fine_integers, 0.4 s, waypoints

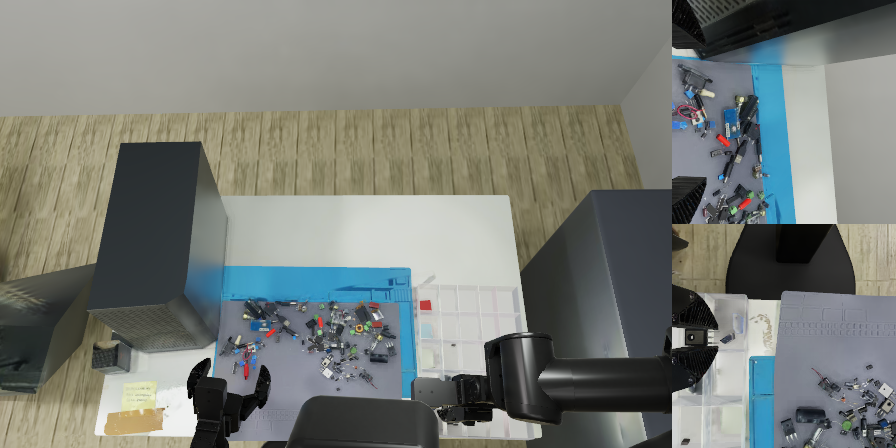R 181 -188 103, 2 20 -98, 100 -3 2, 14. L 275 235 107, 82 -10 -57, -14 -99 -2, 105. Camera 50 21 1263, 42 0 -91, -2 -100 -1
18066,-18800,10336,-21500,-20953,-2362,1446,27547,23483,10713,27325,-2110,14408,10520

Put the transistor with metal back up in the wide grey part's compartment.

16276,-21984,7602,-21811,-20492,-2262,746,27547,23483,10713,27325,-2110,14408,10520
